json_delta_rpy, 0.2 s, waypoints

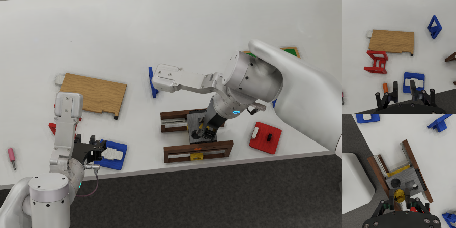R 543 -21 138, 8 24 -97, 92 -39 -2, 19. L 539 224 135, 66 -12 -74, -17 -99 1, 22. Camera 193 89 1060, 38 -5 -92, -12 -99 0

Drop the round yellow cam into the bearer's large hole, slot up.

{"right": {"position": {"x": 0.4, "y": 7.3, "z": -4.0}, "rotation": {"roll": 0.5, "pitch": -0.1, "yaw": 0.7}, "grip": 0.00}, "left": {"position": {"x": 0.4, "y": 1.4, "z": 0.6}, "rotation": {"roll": 0.3, "pitch": -0.1, "yaw": 0.0}, "grip": 0.32}}
